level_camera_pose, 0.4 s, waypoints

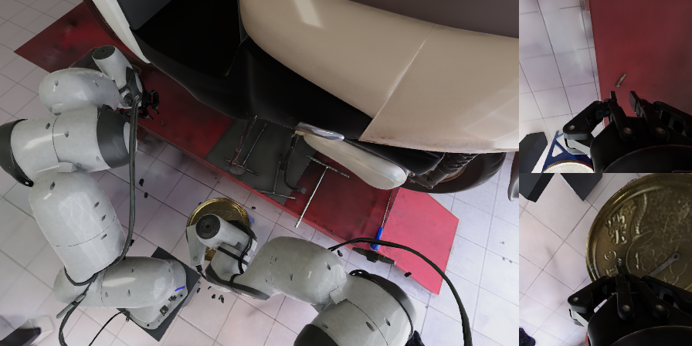R -139 1003 127, 0 100 0, -23 0 97, 4. L -461 869 652, 3 100 9, 61 -8 79, 31. Camera 1296, 0 92 39, 100 0 0
R465751282500600500477500597004 L385717413503600509561492579031

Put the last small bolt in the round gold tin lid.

R464752282500600500480500598000 L385720416503600505562494579032
